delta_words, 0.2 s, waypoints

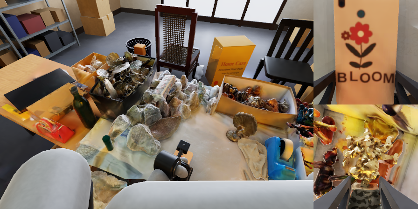R 674 592 189, 7 94 33, 99 -2 -17, 38. L 73 655 256, 18 93 31, 87 0 -49, 78. Base. Camera 695, -1 72 70, 100 1 0

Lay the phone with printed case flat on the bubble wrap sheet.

R left 2 down 8 tipleft 1 close 38 L left 1 down 7 away 1 tipaway 0 close 40 B500500500
